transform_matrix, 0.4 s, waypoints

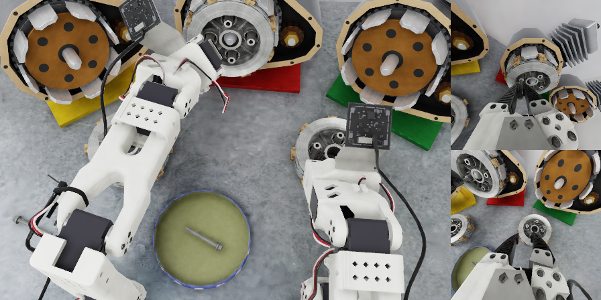R 183 -131 118, 75 -3 -66, -6 -100 -1, 22. L 312 14 144, 81 -26 -52, 14 -79 60, 4. Camera -23 -2 567, 42 -1 -91, 2 -100 1
right matrix: 0.663 -0.056 0.746 0.183 -0.048 -0.998 -0.032 -0.131 0.747 -0.014 -0.665 0.118; gripper: 0.022
left matrix: 0.568 0.140 0.811 0.312 0.563 -0.785 -0.258 0.014 0.601 0.603 -0.524 0.144; gripper: 0.004

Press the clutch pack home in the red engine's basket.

right matrix: 0.663 -0.056 0.747 0.183 -0.048 -0.998 -0.032 -0.131 0.747 -0.014 -0.664 0.118
left matrix: 0.434 0.246 0.867 0.309 0.827 -0.491 -0.275 0.021 0.358 0.836 -0.417 0.147; gripper: 0.000
